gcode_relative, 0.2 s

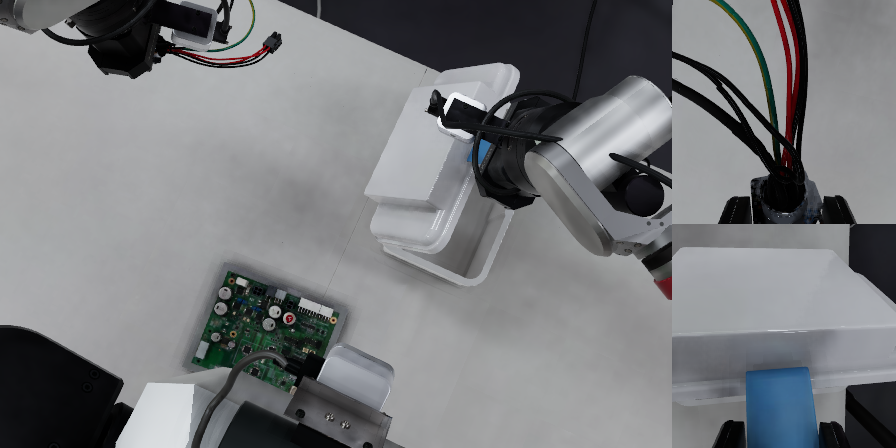R 430 -74 261, 14 20 -97, 99 -5 13, 38. L 379 366 272, 2 -9 -100, -97 -24 0, 35. Camera 146 16 1166, 14 6 -99, 41 -91 0

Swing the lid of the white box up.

T1 G91 G1 X-0.1 Y10.4 Z5.5 A-2.6 B0.0 C0.0 S22.3
T2 G91 G1 X0.7 Y4.7 Z11.0 A-0.1 B0.1 C7.1 S0.0
